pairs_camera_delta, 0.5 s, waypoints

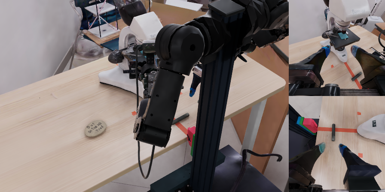R 189 7 1352, -56 82 12, -61 -51 61, 40. L 6 -116 1247, -12 -40 91, 99 -8 10, 59. Camera 953, 0 -76 -65

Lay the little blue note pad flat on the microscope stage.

done
